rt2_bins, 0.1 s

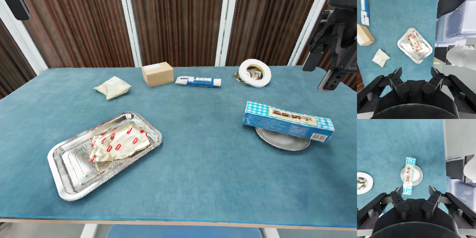R 374 -270 190, -1 0 -100, -98 19 1, 75. L 330 246 297, -1 0 -100, -100 -1 1, 85. Camera 82 -22 335, 75 5 -66, 4 -100 -3

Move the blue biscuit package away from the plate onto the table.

0 133 126 119 128 128 124 30 128 128 128 128 128 128 0
